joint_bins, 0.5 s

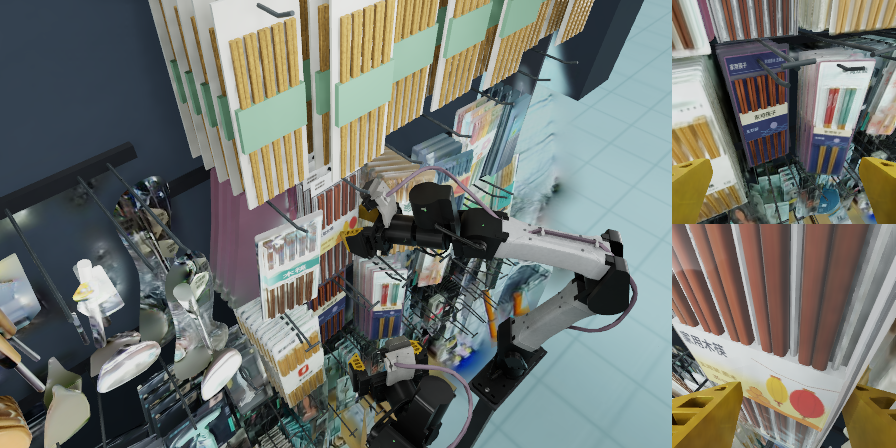R joints 35 69 73 -21 11 3, 338 -30 1182, 88 39 -28, 40 -91 1, 60. L joints -84 32 16 -5 -58 -17, 165 47 1002, 90 -40 -18, -40 -92 0, 94. Camera -123 422 1876, 51 -45 -73, -66 -75 0

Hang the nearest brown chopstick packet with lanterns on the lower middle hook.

108 124 125 128 70 114 146 128 128 128 128 128 128 255
